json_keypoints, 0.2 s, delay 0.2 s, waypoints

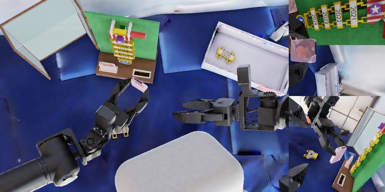R 271 -84 194, 24 87 -43, 37 -49 -79, 82. L 373 16 145, 69 -65 -31, -68 -73 2, 52. Camera 151 33 1132, 18 -3 -98, -15 -99 0
{"right": {"points": [243.1, -187.8, 246.3, 252.8, -58.3, 234.5, 290.2, -108.7, 153.9]}, "left": {"points": [289.7, 94.2, 181.6, 348.6, -10.4, 145.7, 397.3, 42.2, 144.1]}}

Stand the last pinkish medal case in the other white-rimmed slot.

{"right": {"points": [259.4, -192.3, 244.1, 240.5, -76.6, 186.1, 316.0, -133.0, 142.3]}, "left": {"points": [305.1, 47.8, 132.6, 402.3, -19.0, 95.0, 422.6, 38.7, 94.8]}}
